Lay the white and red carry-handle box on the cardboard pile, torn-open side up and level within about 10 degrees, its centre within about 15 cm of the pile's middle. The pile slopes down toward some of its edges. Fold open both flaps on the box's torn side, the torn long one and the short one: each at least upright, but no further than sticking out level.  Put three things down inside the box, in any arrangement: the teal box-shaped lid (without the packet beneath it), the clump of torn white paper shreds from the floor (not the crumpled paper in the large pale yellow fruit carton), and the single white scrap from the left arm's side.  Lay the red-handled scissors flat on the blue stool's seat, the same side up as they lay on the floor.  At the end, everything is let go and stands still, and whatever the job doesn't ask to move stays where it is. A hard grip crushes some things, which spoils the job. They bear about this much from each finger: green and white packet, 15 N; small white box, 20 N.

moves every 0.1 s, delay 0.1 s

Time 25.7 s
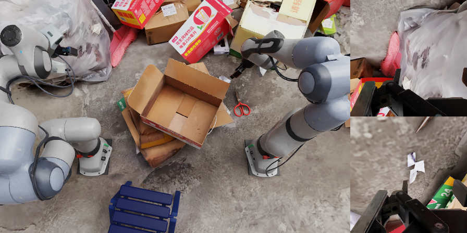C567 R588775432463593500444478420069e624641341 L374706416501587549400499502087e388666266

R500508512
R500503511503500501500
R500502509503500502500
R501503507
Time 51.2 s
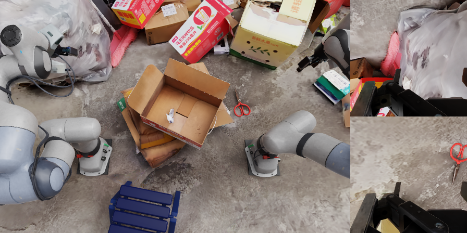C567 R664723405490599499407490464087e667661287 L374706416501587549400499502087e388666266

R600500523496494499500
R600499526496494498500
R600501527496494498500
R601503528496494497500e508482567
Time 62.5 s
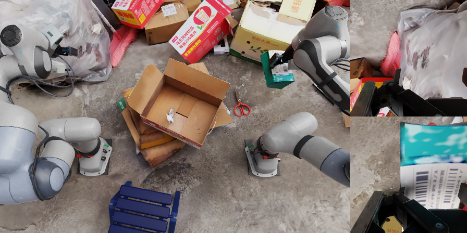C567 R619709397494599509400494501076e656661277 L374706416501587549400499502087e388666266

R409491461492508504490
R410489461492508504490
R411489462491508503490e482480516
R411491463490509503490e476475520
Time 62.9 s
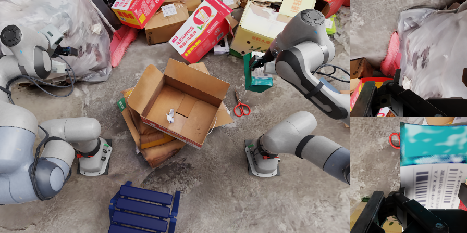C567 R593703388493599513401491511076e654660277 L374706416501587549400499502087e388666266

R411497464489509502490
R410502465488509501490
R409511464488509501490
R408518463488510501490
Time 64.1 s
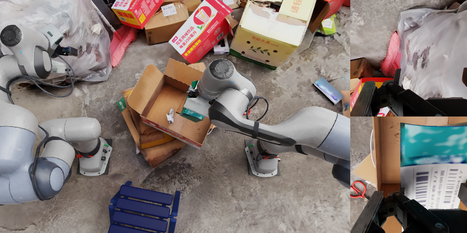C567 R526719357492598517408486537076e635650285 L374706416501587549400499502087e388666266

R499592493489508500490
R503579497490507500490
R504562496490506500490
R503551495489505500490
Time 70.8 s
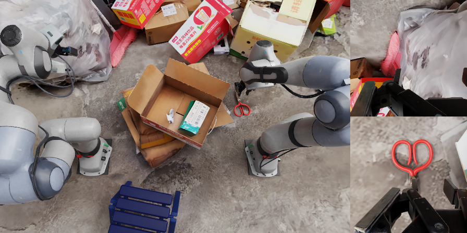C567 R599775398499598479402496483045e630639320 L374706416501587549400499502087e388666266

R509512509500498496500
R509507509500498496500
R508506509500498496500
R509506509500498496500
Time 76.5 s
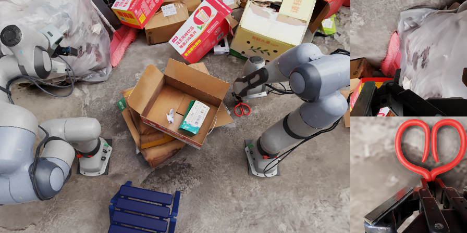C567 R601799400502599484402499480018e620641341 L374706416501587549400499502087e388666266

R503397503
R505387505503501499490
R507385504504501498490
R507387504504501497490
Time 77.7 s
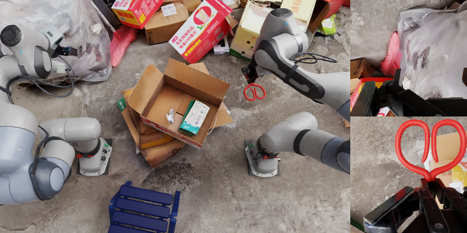C567 R588716383501599485402497478018e643650288 L374706416501587549400499502087e388666266

R427475434e497504491
R428481432501502498490e495502494
R429486431
R429490429500501498490
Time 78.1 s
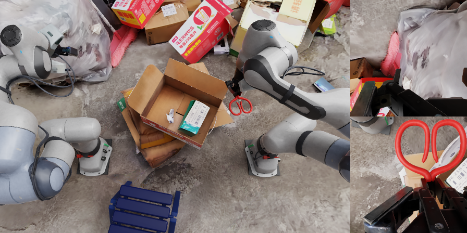C567 R566709361501599485403498478018e645653284 L374706416501587549400499502087e388666266

R429495427
R429499426
R427501426499501499490
R424502426499500499490
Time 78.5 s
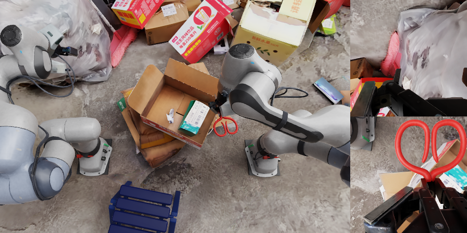C567 R548709337502599487403499477018e645654282 L374706416501587549400499502087e388666266

R421503426
R418502424497500499490
R416501423495500499490
R415500421494499499490
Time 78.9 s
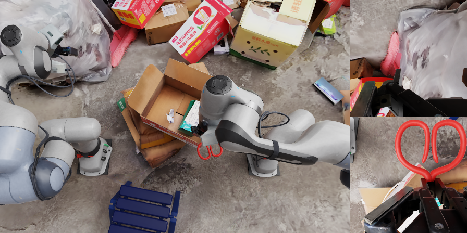C567 R530712314502600491403500475018e640652282 L374706416501587549400499502087e388666266

R414498419493499499490e432471544
R413496419492500499490e423473550
R413494419492500499490
R424496434493500498490
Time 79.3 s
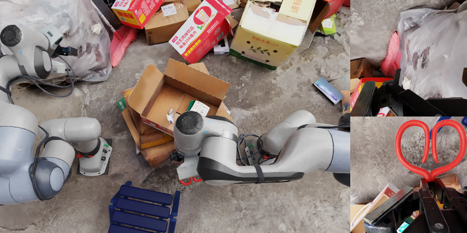C567 R510716290503600492404501473018e627648288 L374706416501587549400499502087e388666266

R433485445492500500490
R439474450490500503490e438497534
R444469457489500504490e451508508
R437471449492500505490
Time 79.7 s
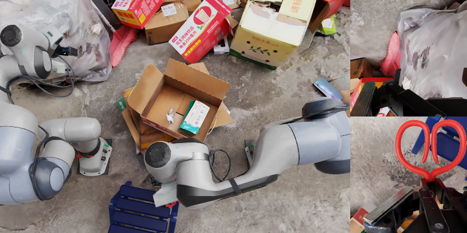C567 R495721273507599490404505472017e608646296 L374706416501587549400499502087e388666266

R434485437495499504490
R427498428499498504490
R429521434503496505490
R435536442504495505490
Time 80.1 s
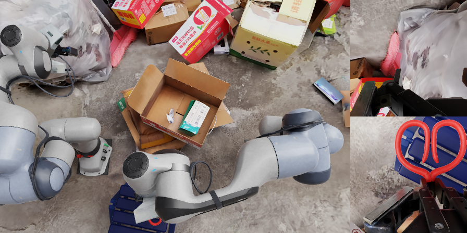C567 R481722256508598482404503472017e594654289 L374706416501587549400499502087e388666266

R452534461503495506490
R466520475500495506490
R476498485497496507490
R480486486494498508481
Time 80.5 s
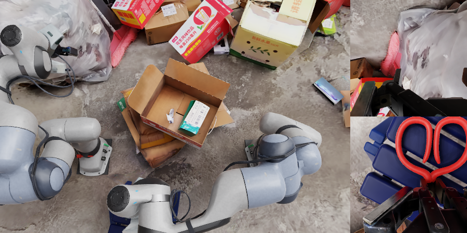C567 R471742247511599490405507468019e581669277 L374706416501587549400499502087e388666266

R480486487494499508481e499501499
R481486487494500508481e499501499
R481486486494500508490
R481486486495500508490
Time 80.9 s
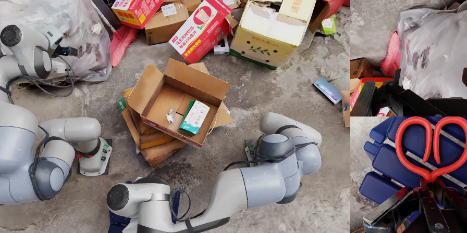C567 R471742247511599489406507467018e581670277 L374706416501587549400499502087e388666266

R481486486496500508490
R481486486496500508490
R481486486496500508490
R481486486496500508490
R481486486496500508490
R481486486496500508490
R481486486496500508490
R481486486496500508490
R481486486496500508490
R500500500500500500490
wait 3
R500499500500500500526 L514501505498505500484
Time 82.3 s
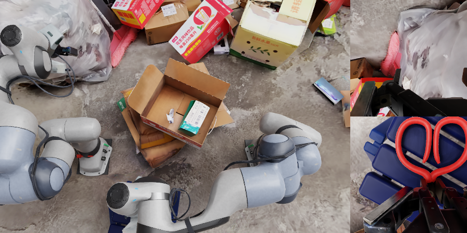C567 R471742247511599488406507467018e581669277 L374706416501587549400499502087e388666266

R500498500500500500526 L527501509497510500484
R500488500500500500526 L551510518493520501485
R497477498500500501519 L569518525491527501500
R491456496499500504507 L579530530488532502500
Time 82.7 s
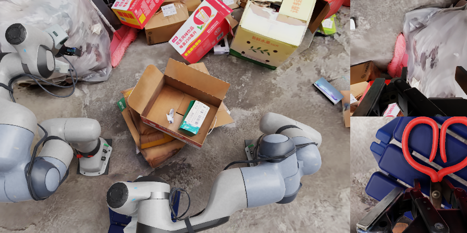C567 R474743248515598489406511468041e581669277 L381707418504588547401498512072e384664269

R488435495499500505500 L581539533488533502500
R487419495499500505500 L579546535488534503500
R485408496499501506500 L576550536489533504500
R485415497499501507500 L573553535490534505500
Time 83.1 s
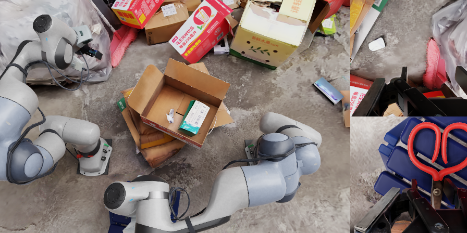C567 R475736248517598489407513467045e580669279 L405718424514593533410498544072e376653284

R486425498499501507500 L572555535491534506500
R487442499499501507500 L571557535492534507500
R488453498499501507500 L570559534492534507500
R488461498499502507500 L569561534492534507500
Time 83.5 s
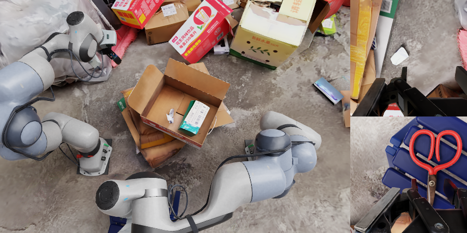C567 R474724248517598489407512466045e577669281 L425735430515597519430497572072e378642309

R489464498499502506500 L568563534492534507500
R489464498499502506500 L565567533493534508500
R490466498499501506500 L562570532494535508500
R494473497499500505500 L553574528495534509500
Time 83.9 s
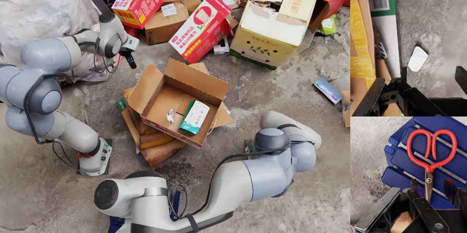C567 R472721248515598489406510468045e577669282 L444753437510599506459498591072e390640334

R498481496499499503500 L543576525496534509500
R502490497 L526565519498528508500
R503496499 L512552516500523507500
R502500501 L503530512501514504500
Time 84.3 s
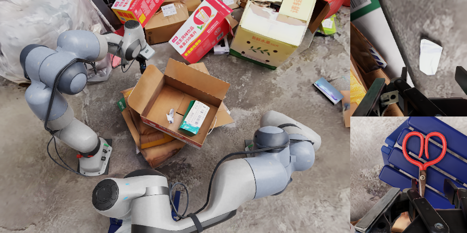C567 R471714247511599488406507467045e576669284 L456775441503600499489501599072e403646354

R502502502 L499512509502509502500
R501502502 L498500507502505501500
R502502501 L498496506502504501500
R502501501 L497497505502503501500
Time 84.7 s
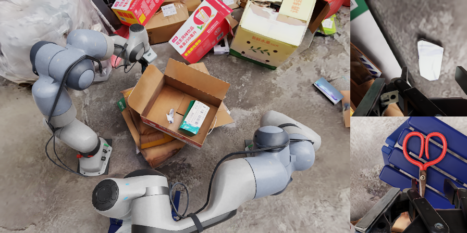C567 R471715247511599489406507467045e576669284 L457780442501600498497502600072e407649359

L497498504502503501500
L497499502
L497499502
L498499501
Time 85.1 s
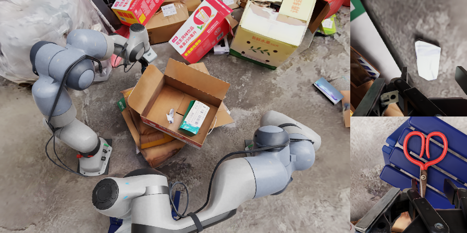C567 R471715247512599488406507467045e576669284 L457780443500600499499501600072e407649359

L498499501
hold
hold
hold
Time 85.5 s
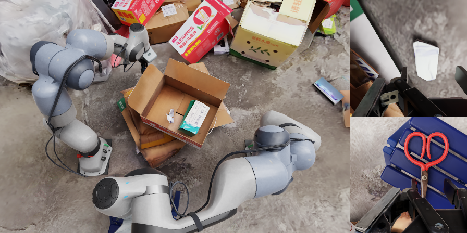C567 R472715247512599488406508467045e576668284 L457780444500600500499500600072e407649359

R498500500 L499500498
R497500501 L499500498
R497500501 L499500498
R498500501 L499500498
L499500498
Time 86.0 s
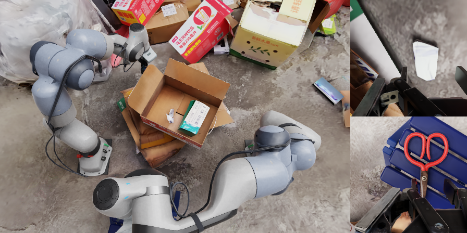C567 R472715247512599488406507467045e576668284 L457780444500600500499500600072e407649359

L499500498
hold
hold
hold
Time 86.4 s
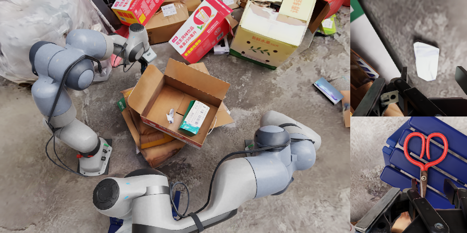C567 R471715247511599488406507467045e576668284 L456780444500600500499500600072e407648359

hold
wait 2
L501512501
L500525502500498500500
L500541503
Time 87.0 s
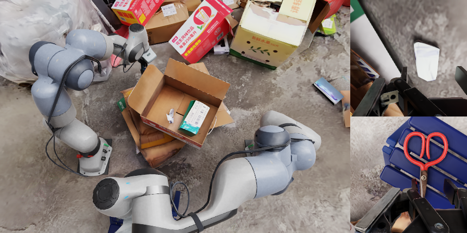C567 R471715247511599488406507467045e576668284 L456780443500600500499500600072e407649359

L501554505499496500500
L502555506499496500500
L504549506499496500500
L505539505499496500500
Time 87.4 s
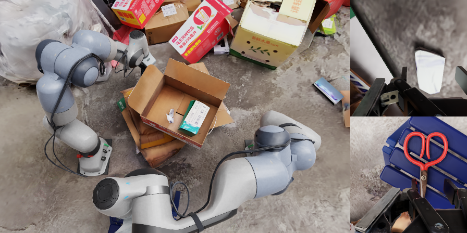C567 R471715247511599488406507467045e576668284 L455792443500600501499499600072e409652364

L507529505499496500500
L507518505499496500500
L508511506499496500500
L508507506499496500500
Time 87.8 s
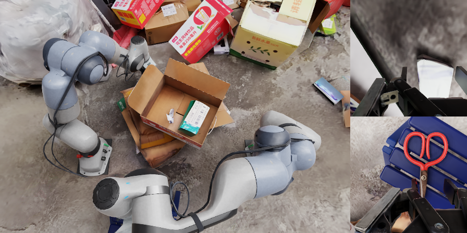C567 R471715247511599488406507467045e576668284 L454799443500600501498499600072e412655368

L508506507499496500500
L508506506499496500500
L507506506499496500500
L507507505499497500500
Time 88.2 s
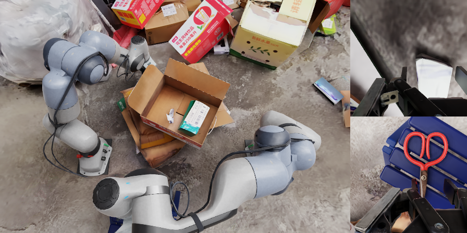C567 R471715247511599488406507467045e576668284 L455799444500600501497499600072e412655368

L505506503
L502504501
hold
L499498498
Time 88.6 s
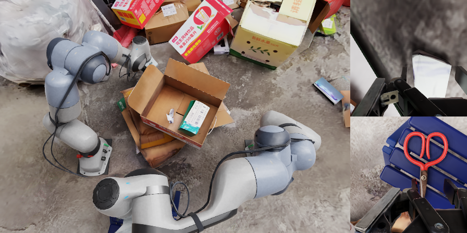C567 R471715247511599488406507467045e576668284 L457801445500600501495499600072e413657370

L499497498
L499497498
L499497498
L499497498
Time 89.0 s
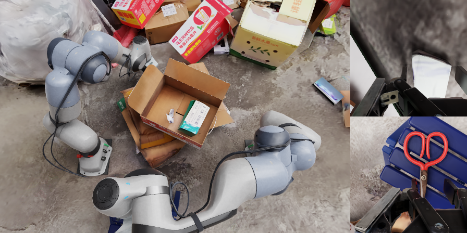C567 R471715247511599488406507467045e576668284 L457802445499600500495500600072e414657370

L499497498
L499497498
L499497498
L499497498
L499498498
L499499498
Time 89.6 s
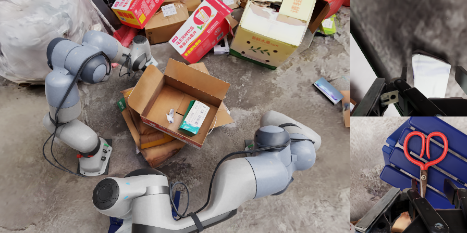C567 R471715247511599488406507467045e576668284 L457801445499600500495500600072e413657370

L499500498
L499501498
L499501498
L499501498
hold
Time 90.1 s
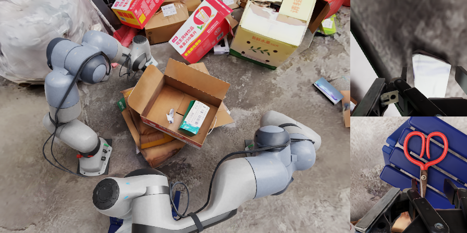C567 R471715247511599488406507467045e576668284 L456801445499600500495500600072e413657370

hold
hold
hold
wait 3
L500500501500501499460
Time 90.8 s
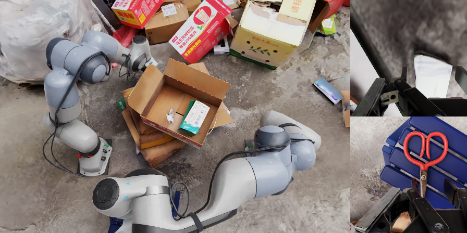C567 R471715247511599488406507467045e576668284 L456801444499600500495500600072e413657370

L500500501500501499460
L500500501500501500460
L501499501500501500460
L501500501500501500460
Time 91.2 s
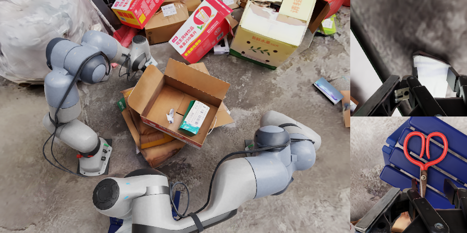C567 R471715247511599488406507467045e576668284 L456801445500600500495500600045e413657370

L501499501500501500460
L501485501500501500460
L501471501500502500490
L501445500500503500490
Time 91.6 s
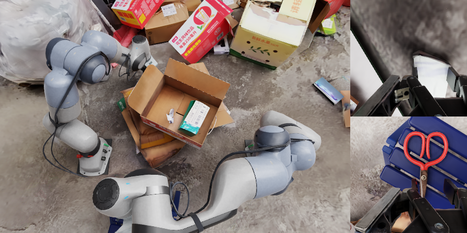C567 R471715247511599488406507467045e576668284 L456800445500600500495500600045e412656369

L499424498499504500490
L498408497499505501490
L497401497499506501490
L498401498499506501490
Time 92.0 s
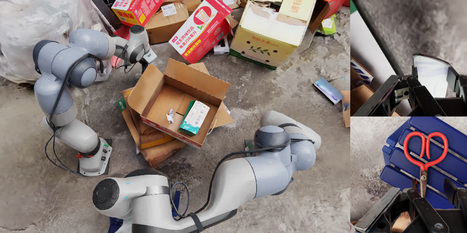C567 R471715247511599488406507467045e576668284 L457780445501600500500500600045e407649360

L498404499500506502490
L500408499500505502490
L501410498499505502490
L504411495499506502490
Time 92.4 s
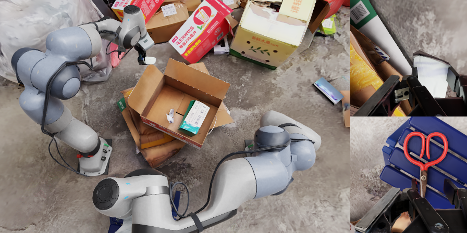C567 R471715247511599488406507467045e576668284 L457751443502600500506500600045e399643346

L506411492499506502490
L513417480500506502490
L519422469500506502490
L528434454500505502490
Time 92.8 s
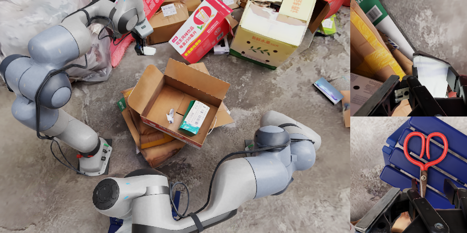C567 R471715247511599488406507467045e576668284 L460725438502600500513500599045e394640337

L534444444499504502490
L541462436499500502490
L545477432499496502490
L548496431499495502490
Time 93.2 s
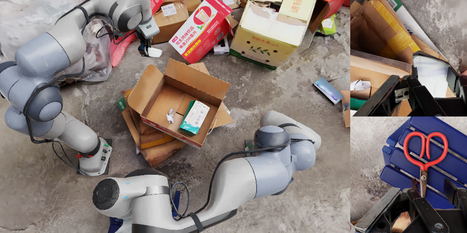C567 R471715247511599488406507467045e576668284 L470709420501600500521499598045e392639329

L548510431499496501490
L546524432499498501490
L545530435500499501490
L540546446501502500490
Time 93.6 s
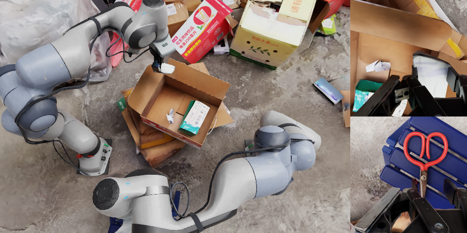C567 R471715247511599488406507467045e576668284 L485711397500600499522501597045e391639324

L534558455501505500490
L523574472501508499490
L515584486500510499490
L509588497500512500490
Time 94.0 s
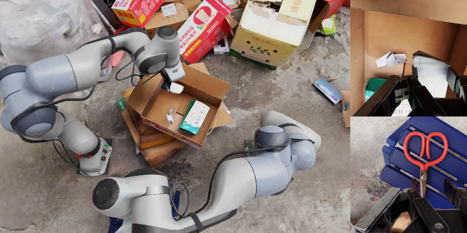C567 R471715247511599488406507467045e576668284 L494728382500600500531500595045e393640323

L506589502499513500490
L506574504499511500490
L506559505500509500490
L507542505501506500490
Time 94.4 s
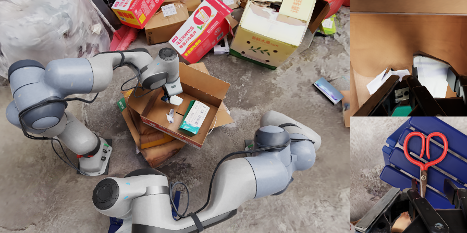C567 R471715247511599488406507467045e576668284 L494753381500600499542501591045e398640328

L507531505502504501490
L507518505502502501490
L506509506503502501490
L506504507503502501490
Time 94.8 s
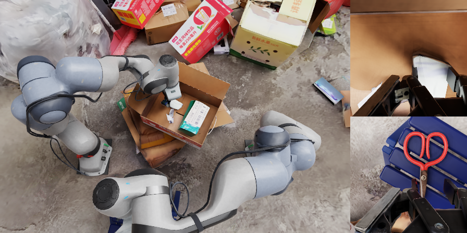C567 R471715247511599488406507467045e576668284 L495762380501600497545502589045e401641332

L506501507503502501490
L506501507503501501490
L506501507503501501490
L506502506
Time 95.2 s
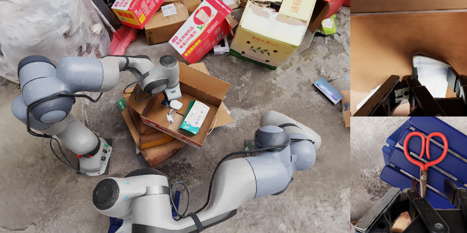C567 R471715247511599488406507467045e576668284 L495763381500600498546501589045e402641332

L505502504
L505501503
L504500503
L503499502
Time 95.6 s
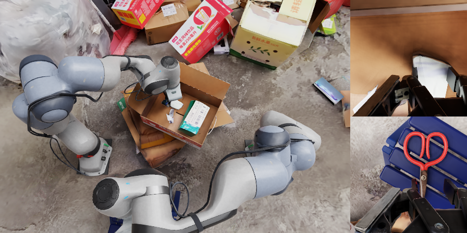C567 R471715247511599488406507467045e576668284 L496763382500600500547500588045e403641333

hold
hold
L498499499
L498499499
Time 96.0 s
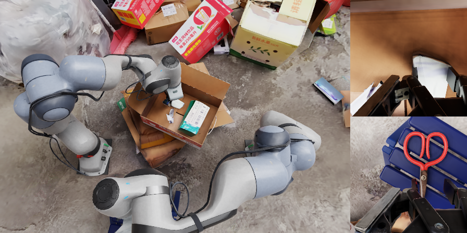C567 R471715247511599488406507467045e576668284 L497763382500600500546500589045e403641334

L498499499
L498499499
L498499499
L498499499
L498499499
L498499499
L498499499
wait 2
L499498500500500500517
L499497500500500500517
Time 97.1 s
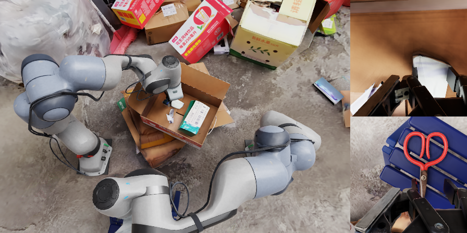C567 R471715247511599488406507467045e576668284 L496763382500600500546501589045e403641334

L499485500500500500517
L499474500500500500512
L500451500
L500434500
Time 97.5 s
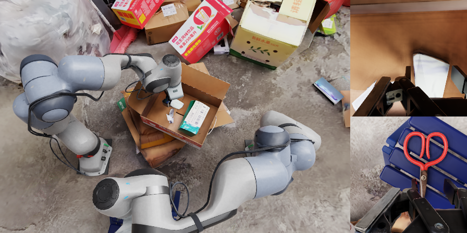C567 R471715247511599488406507467045e576668284 L496760382499600500546501589062e402641332

L500421499
L500416497
L501421496498501497500
L503428495497501497500
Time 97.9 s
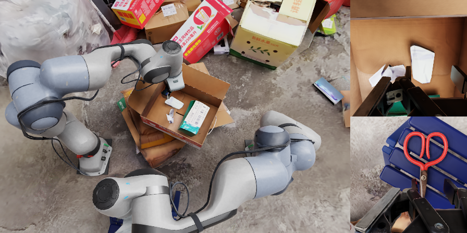C567 R471715247511599488406507467045e576668284 L495737383497600503545499589061e396640326

L505446494496501497500
L507461494495502497500
L508481494495502497500
L508494495495502497500
